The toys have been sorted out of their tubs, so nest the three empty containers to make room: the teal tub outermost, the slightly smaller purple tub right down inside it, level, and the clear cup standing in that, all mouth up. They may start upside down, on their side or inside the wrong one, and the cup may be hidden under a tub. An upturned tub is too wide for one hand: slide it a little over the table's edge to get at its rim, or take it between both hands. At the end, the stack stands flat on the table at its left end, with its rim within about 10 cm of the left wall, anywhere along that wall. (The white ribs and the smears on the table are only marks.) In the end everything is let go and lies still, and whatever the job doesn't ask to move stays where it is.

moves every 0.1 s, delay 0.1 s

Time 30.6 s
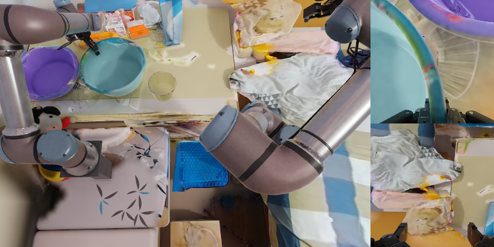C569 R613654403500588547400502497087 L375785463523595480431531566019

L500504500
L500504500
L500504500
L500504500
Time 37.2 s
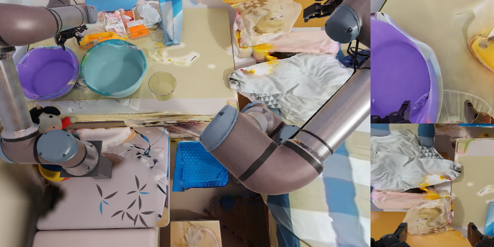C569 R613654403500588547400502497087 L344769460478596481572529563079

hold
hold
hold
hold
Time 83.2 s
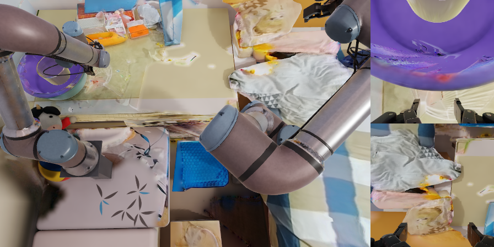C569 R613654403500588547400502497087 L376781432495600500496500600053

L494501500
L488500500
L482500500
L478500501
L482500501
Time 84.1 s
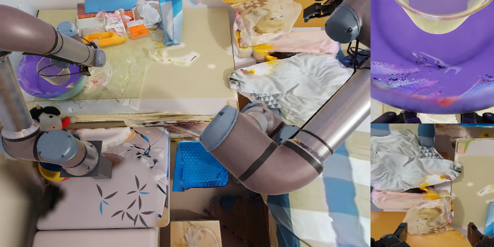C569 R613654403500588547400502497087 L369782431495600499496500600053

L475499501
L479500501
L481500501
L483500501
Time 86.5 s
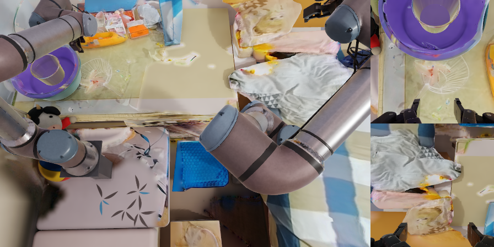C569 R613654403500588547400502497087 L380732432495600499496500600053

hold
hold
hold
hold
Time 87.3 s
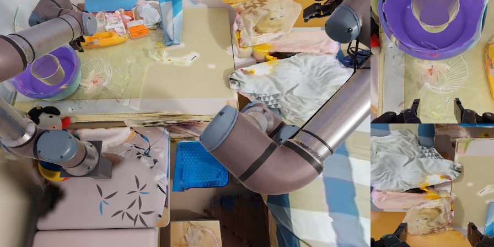C569 R613654403500588547400502497087 L380731432495600500496500600053

hold
hold
hold
hold
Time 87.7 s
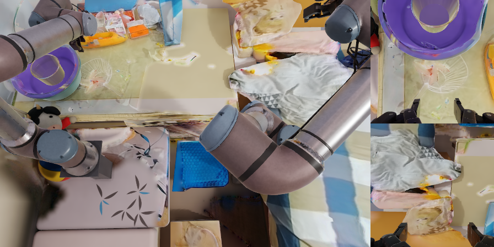C569 R613654403500588547400502497087 L380731432495600500496500600053

hold
hold
hold
hold
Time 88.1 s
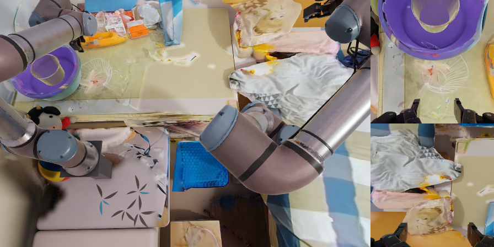C569 R613654403500588547400502497087 L380732432495600500496500600053

done
